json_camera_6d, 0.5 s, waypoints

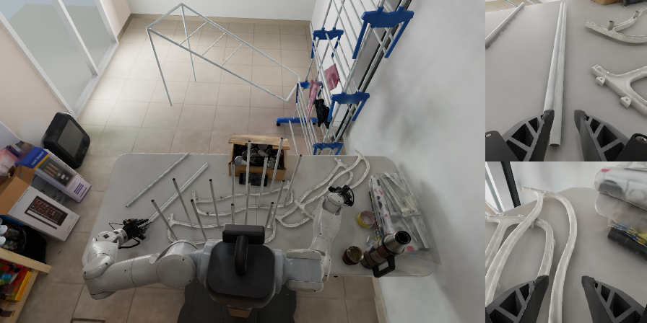R 573 173 1467, 59 -18 79, 70 59 -39, 36. L -503 324 1386, 48 -20 85, 80 50 -34, 21. Camera 1379, 1 -56 -83
{"right": {"position": [0.573, 0.173, 1.467], "rotation": [0.399, -0.787, -0.470, 0.705, 0.591, -0.392], "gripper": 0.036}, "left": {"position": [-0.503, 0.324, 1.386], "rotation": [0.359, -0.843, -0.400, 0.799, 0.500, -0.335], "gripper": 0.021}}

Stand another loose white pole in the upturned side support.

{"right": {"position": [0.573, 0.173, 1.467], "rotation": [0.399, -0.787, -0.471, 0.704, 0.592, -0.392], "gripper": 0.036}, "left": {"position": [-0.502, 0.339, 1.419], "rotation": [0.361, -0.838, -0.410, 0.793, 0.507, -0.338], "gripper": 0.022}}
